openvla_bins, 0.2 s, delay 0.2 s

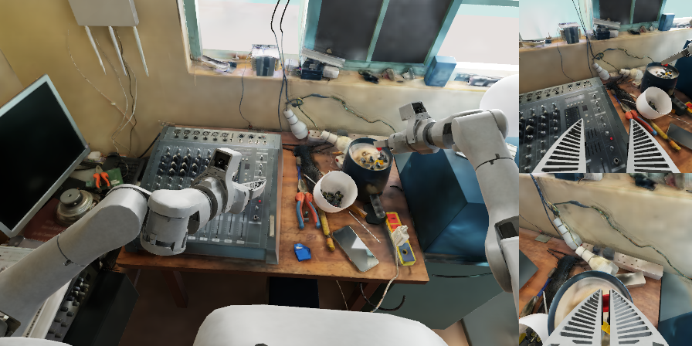R 382 -94 1033, -22 0 98, 96 -20 22, 10. L -28 14 799, 33 -17 93, 90 34 -26, 69. Camera 888, 3 -66 -75

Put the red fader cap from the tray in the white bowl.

128 128 128 128 128 128 0 128 128 128 128 128 128 149
